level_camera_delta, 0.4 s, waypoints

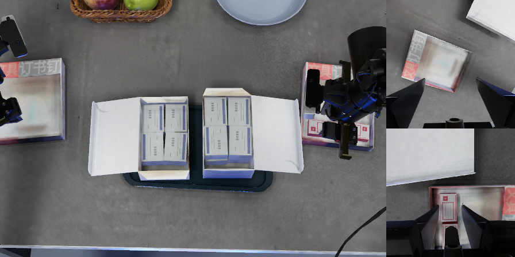R 243 827 345, -20 98 8, 13 -6 99, 37. L -304 742 355, 16 99 6, 44 -1 -90, 87. Camera 858, 0 93 37, 100 0 0

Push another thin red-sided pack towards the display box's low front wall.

R504500520492500484463 L499501500500500500501
